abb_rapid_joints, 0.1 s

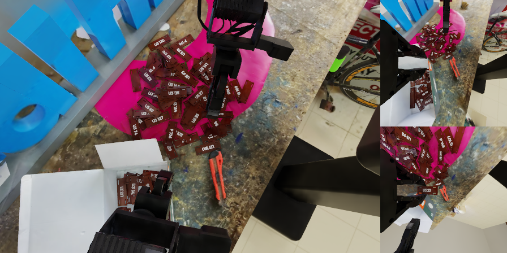R joints -74 -19 81 -82 31 -53 42, 343 140 161, -19 61 -77, -37 68 63, 27. L joints -73 91 -76 -102 -12 -58 -57, 339 351 194, 11 -33 -94, -32 88 -35, 32. Camera 305 315 753, 10 -18 -98, -85 -53 1
T_ROB_R: MoveAbsJ [-74.3,-19.4,80.5,-81.5,30.7,-53.4,42.3], vmax, fine, tool0;
T_ROB_R: g_MoveTo 27.3;
T_ROB_L: MoveAbsJ [-73.3,90.8,-75.7,-101.9,-11.7,-58.3,-56.8], vmax, fine, tool0;
T_ROB_L: g_MoveTo 32.0;

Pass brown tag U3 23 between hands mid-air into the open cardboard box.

T_ROB_R: MoveAbsJ [-65.2,-24.5,72.9,-91.2,30.2,-42.5,39.4], vmax, fine, tool0;
T_ROB_R: g_MoveTo 0.0;
T_ROB_L: MoveAbsJ [-74.7,95.0,-74.4,-111.8,-6.3,-54.5,-56.9], vmax, fine, tool0;
T_ROB_L: g_MoveTo 32.2;
